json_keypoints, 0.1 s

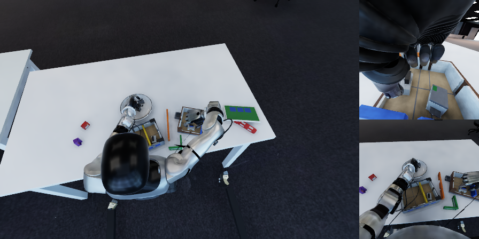R 263 -242 42, -2 -1 -100, -25 -97 2, 39, tips -14 -71 135, -14 -124 133, 0 -81 80, 14 -82 76, 29 -85 72. L 466 24 32, 39 -66 -64, 89 44 9, 32, tips -7 70 135, -10 115 132, 0 80 79, 14 84 74, 31 84 74. Camera -142 -125 831, 50 -6 -87, -14 -99 0
{"right": {"points": [265.2, -240.3, 162.4, 270.3, -212.9, 42.0, 255.2, -270.2, 42.9], "thumb": [-13.9, -70.5, 135.2], "index": [-14.0, -123.7, 132.6], "middle": [-0.1, -80.7, 80.0], "ring": [14.2, -82.4, 76.0], "little": [29.1, -84.6, 72.3]}, "left": {"points": [418.7, 103.3, 108.8, 488.9, 35.5, 34.4, 442.7, 12.7, 29.5], "thumb": [-7.3, 70.4, 134.6], "index": [-10.2, 115.0, 132.4], "middle": [-0.5, 80.1, 79.5], "ring": [14.3, 83.6, 74.1], "little": [30.7, 84.0, 74.4]}}

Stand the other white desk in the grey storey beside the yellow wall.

{"right": {"points": [266.3, -240.8, 160.2, 268.6, -232.4, 40.1, 263.4, -251.7, 40.3], "thumb": [-10.9, -80.5, 132.1], "index": [-11.5, -113.6, 130.7], "middle": [-0.1, -80.6, 80.1]}, "left": {"points": [418.7, 103.3, 108.9, 491.4, 36.7, 34.7, 440.3, 11.6, 29.3], "thumb": [-7.2, 70.5, 134.5], "index": [-10.2, 114.8, 132.4], "ring": [14.3, 83.7, 74.1]}}
